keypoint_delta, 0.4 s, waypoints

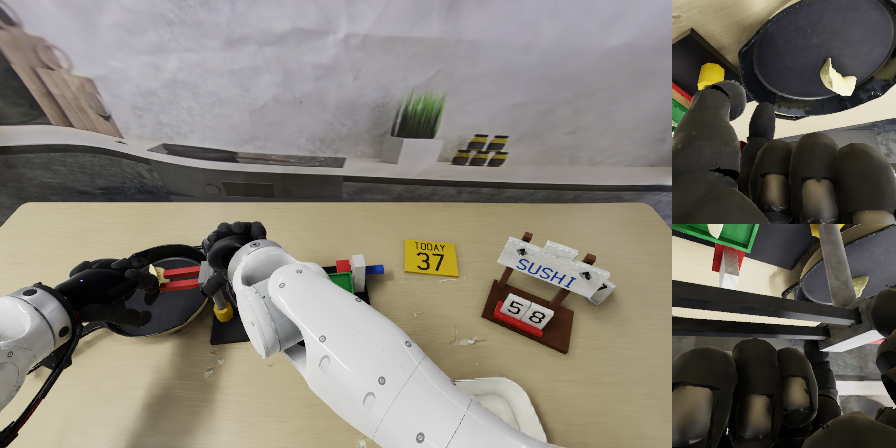R -203 480 351, -57 82 -9, 11 -3 -99, 39, tips -46 -136 188, -29 -185 189, -26 -129 97, -21 -133 86, 2 -125 79. L -297 500 302, 43 90 9, -19 0 98, 12, tips -28 138 198, -11 153 189, -20 121 110, -9 124 99, -1 121 84. Camera 615, -1 72 70, 100 1 0

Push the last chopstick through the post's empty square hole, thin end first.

R499503499500502520504500479t489507500i490488503 L483482503495502504494503495t500500500i500500500
